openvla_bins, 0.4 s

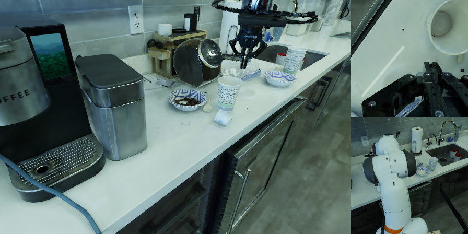R 249 -191 751, -4 85 52, -99 -11 11, 8. Camera 404, 2 -84 -55

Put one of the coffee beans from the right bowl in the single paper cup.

108 139 114 128 119 122 1
